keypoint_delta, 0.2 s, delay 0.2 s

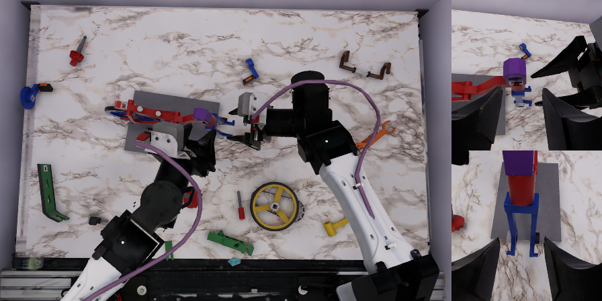R 22 681 116, -93 35 8, 9 0 100, 54. L -46 593 90, 29 26 92, 93 -31 -20, 44. Camera 853, 1 100 8, 100 -1 0

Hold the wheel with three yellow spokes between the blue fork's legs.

R500500500500500504500500495 L522520472511535480525519489
